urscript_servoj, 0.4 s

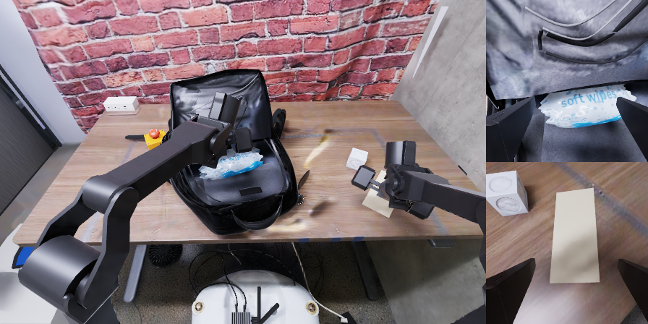R joints -11 97 57 -13 18 22, 398 -383 81, 50 -41 -77, -64 -77 0, 86. L joints -24 106 88 -30 -24 -26, 483 112 193, 74 12 -67, 19 -98 4, 86. Camera 0 30 625, 70 1 -72, 0 -100 -1
servoj([-0.1960, 1.6966, 0.9916, -0.2275, 0.3104, 0.3906]) # right
rq_move(0) # right
servoj([-0.4184, 1.8427, 1.5440, -0.5157, -0.4129, -0.4598]) # left
rq_move(0) # left

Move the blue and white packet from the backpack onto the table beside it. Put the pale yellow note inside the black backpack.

servoj([-0.2030, 1.8293, 0.9372, -0.0556, 0.3283, 0.4133]) # right
servoj([-0.4600, 2.0671, 1.7343, -0.6743, -0.4146, -0.5681]) # left
